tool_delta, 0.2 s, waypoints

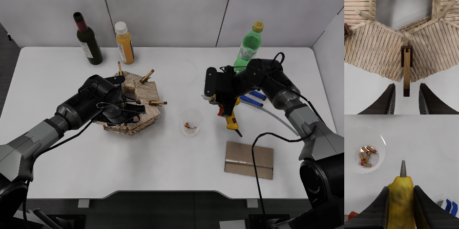R 130 689 374, -37 91 19, 12 -16 98, 23. L -137 701 304, 5 99 13, 99 -6 14, 25. Camera 859, 0 91 42, 100 0 0

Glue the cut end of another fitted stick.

R500500500500500500477 L502500508500500499499
